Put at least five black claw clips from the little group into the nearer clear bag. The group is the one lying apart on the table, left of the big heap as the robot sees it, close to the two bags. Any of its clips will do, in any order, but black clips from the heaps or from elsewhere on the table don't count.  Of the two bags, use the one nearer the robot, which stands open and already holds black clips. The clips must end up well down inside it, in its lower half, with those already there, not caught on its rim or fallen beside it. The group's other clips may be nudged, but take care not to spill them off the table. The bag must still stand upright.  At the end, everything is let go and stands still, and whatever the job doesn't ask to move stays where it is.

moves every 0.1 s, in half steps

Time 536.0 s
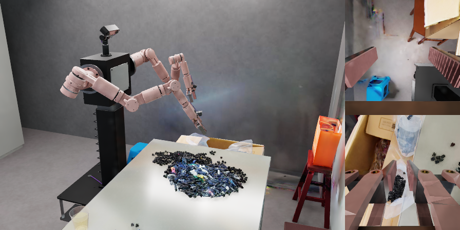C519 R546684688556583496492501400018e443631662 L536679821529595490470499405082e497653858

hold
R507504489501502497500e501502496
R527512463500504494500e500506483
R549524428500506489500e503506471
R560532400500508487500e501512461
R561534379499510485500e501510455
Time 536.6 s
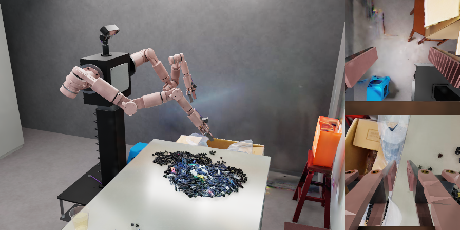C519 R557688671564577493487502401018e443633655 L536679821529595490470499405082e497653858

R555530373498512484500e498512452
R542528377495512485500e497512456
R528520399496508489500e496508465
R516512437498504494500e497504480
R505504477e500500494
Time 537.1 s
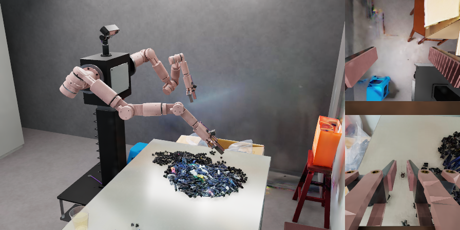C519 R566694645571569486479502402018e442635646 L536679821529595490470499405082e497653858

hold
hold
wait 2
R500514500
R500524500
R499522498
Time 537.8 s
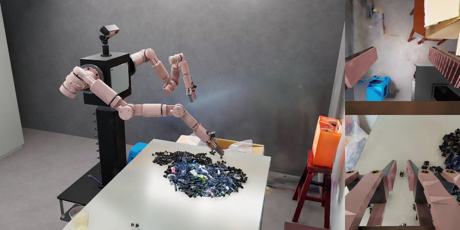C519 R567696645571569486479501402018e442636646 L536679821529595490470499405082e497653858

R500518500
R498518501
R498514501
R500510500
R500506500500500500482
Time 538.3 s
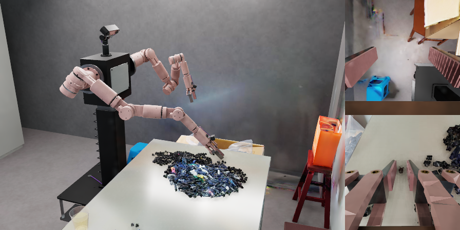C519 R566700645571569486479501402013e442636647 L536679821529595490470499405082e497653858

R500500500500500500482
R501500502500500500493
R501500502500500500494
R500500500500500500494
R500488500
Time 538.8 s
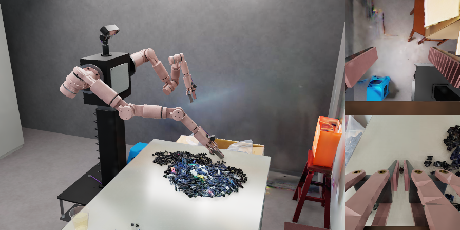C519 R566700645571569486480501402008e442635647 L536679821529595490470499405082e497653858

R500476500
R500480500
R498482505501498502494
R494480513500496506494
R496478514500496506494
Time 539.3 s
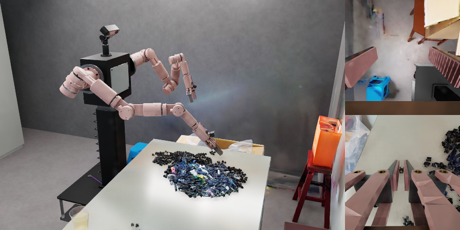C519 R565696647568572488481501402008e443635646 L536679821529595490470499405082e497653858

R496476514500496506494
R494476513500494506494
R495476515502494506494
R497482510
R497482510499496504494
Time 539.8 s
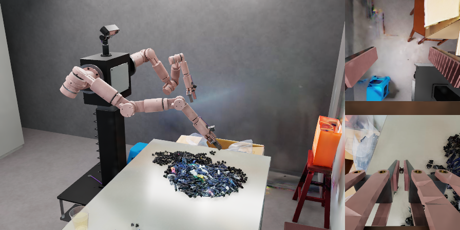C519 R563690651565576491486501401008e444631647 L536679821529595490470499405082e497653858

R494480513500494506494
R496474514499496504494
R496476514500496506494
R495476515500494506494
R495476515500496506494
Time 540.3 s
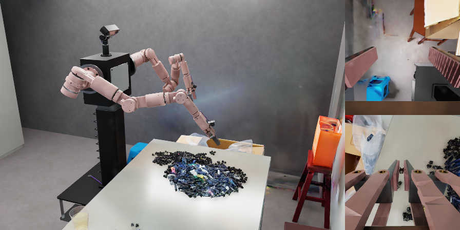C519 R562684654560579494490500400008e447626647 L536679821529595490470499405082e497653858

R498482511501496504494
R499490504
hold
hold
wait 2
R470516583501492510494e500492532
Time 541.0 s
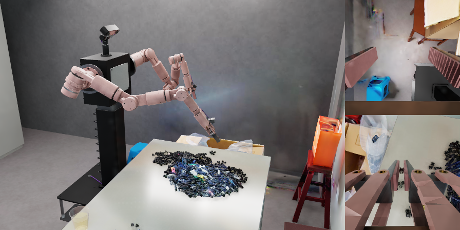C519 R560683659558581496493501400008e447624649 L536679821529595490470499405082e497653858

R398540724504478528494e497486584
R381534735502476529494e491486590
R442510605500488513494e494490544
R491500518
hold
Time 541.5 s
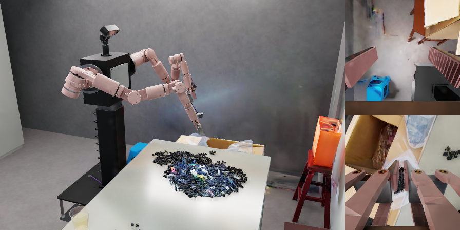C519 R543688692545589504505502400008e446622661 L536679821529595490470499405082e497653858

hold
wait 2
R500512500
R500524500
R500528500
R500528500
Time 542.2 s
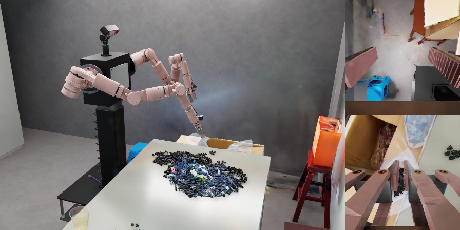C519 R544692691546589504504502400008e446623661 L536679821529595490470499405082e497653858

R498528501
R498520501
R500520500
R500526500
R498522501
